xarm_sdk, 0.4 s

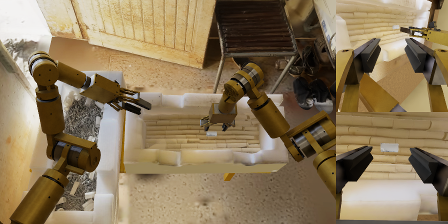R 505 -155 -38, 13 -1 -99, 0 -100 1, 59. L 503 124 132, 0 -71 -70, -2 -70 71, 41. Camera -14 50 1099, 46 -1 -89, 0 -100 1
right.set_servo_cartesian([505.0, -155.0, -38.4, 179.5, -7.4, -0.1])
right.set_gripper_position(548)
left.set_servo_cartesian([503.3, 123.9, 132.4, 134.8, -0.7, -0.8])
left.set_gripper_position(383)

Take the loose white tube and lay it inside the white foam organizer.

right.set_servo_cartesian([501.0, -153.3, 9.9, 179.7, -7.7, 0.0])
right.set_gripper_position(554)
left.set_servo_cartesian([503.5, 124.0, 132.3, 134.8, -0.7, -0.8])
left.set_gripper_position(392)
